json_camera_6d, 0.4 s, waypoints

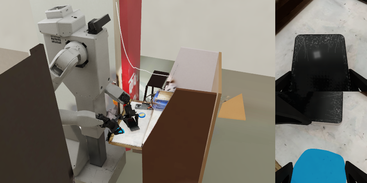R -130 285 1926, 59 41 69, 46 53 -71, 68. L -38 260 1999, 27 94 -19, -93 21 -30, 73. Camera 1370, 0 -83 -56
{"right": {"position": [-0.130, 0.285, 1.926], "rotation": [0.663, -0.738, -0.124, 0.460, 0.532, -0.711], "gripper": 0.068}, "left": {"position": [-0.038, 0.260, 1.999], "rotation": [0.240, -0.261, -0.935, -0.932, 0.209, -0.297], "gripper": 0.073}}

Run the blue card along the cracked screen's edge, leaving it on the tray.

{"right": {"position": [-0.129, 0.285, 1.926], "rotation": [0.663, -0.738, -0.124, 0.460, 0.532, -0.711], "gripper": 0.056}, "left": {"position": [-0.039, 0.265, 2.003], "rotation": [0.241, -0.257, -0.936, -0.931, 0.209, -0.298], "gripper": 0.056}}
